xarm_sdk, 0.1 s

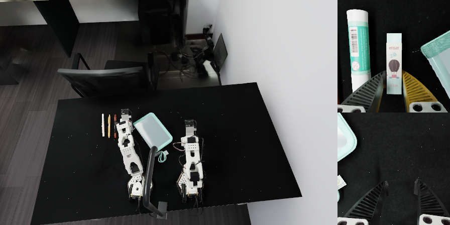R 156 -122 96, 32 -1 -95, 3 -100 1, 29. L 273 189 13, 29 5 -95, 8 -100 -3, 14. Camera -181 -29 976, 50 0 -87, -3 -100 -2
right.set_servo_cartesian([156.5, -122.0, 96.3, 179.1, -18.7, 1.8])
right.set_gripper_position(218)
left.set_servo_cartesian([273.5, 188.6, 12.8, -178.2, -17.3, 4.0])
left.set_gripper_position(103)

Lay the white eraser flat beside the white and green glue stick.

right.set_servo_cartesian([156.5, -121.9, 96.3, 179.1, -18.7, 1.9])
left.set_servo_cartesian([272.7, 188.5, 11.6, -178.1, -17.3, 4.1])
left.set_gripper_position(193)
